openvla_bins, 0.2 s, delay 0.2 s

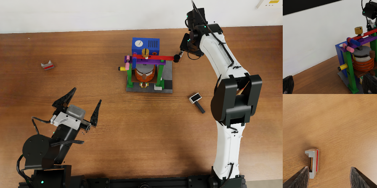R 226 -208 827, 13 -6 99, 93 36 -10, 46. L -165 11 545, 38 -85 36, 90 44 9, 82. Camera 787, 1 -37 -93

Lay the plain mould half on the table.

124 128 131 129 130 128 118 128 128 128 128 128 128 210
